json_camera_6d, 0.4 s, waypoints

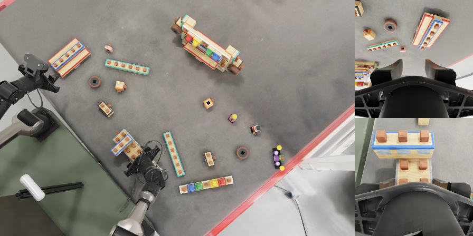R -164 148 1427, -43 -36 83, 73 -67 9, 63. L -472 -169 1321, 32 -40 86, -85 -52 7, 45. Camera 1498, 0 -14 -99
{"right": {"position": [-0.164, 0.148, 1.427], "rotation": [-0.528, -0.647, -0.550, 0.734, -0.673, 0.086], "gripper": 0.063}, "left": {"position": [-0.472, -0.169, 1.321], "rotation": [-0.421, 0.751, 0.509, -0.849, -0.524, 0.070], "gripper": 0.045}}

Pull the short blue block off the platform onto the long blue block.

{"right": {"position": [-0.173, 0.189, 1.436], "rotation": [-0.593, -0.560, -0.579, 0.621, -0.776, 0.114], "gripper": 0.050}, "left": {"position": [-0.472, -0.169, 1.321], "rotation": [-0.421, 0.751, 0.509, -0.849, -0.524, 0.070], "gripper": 0.045}}
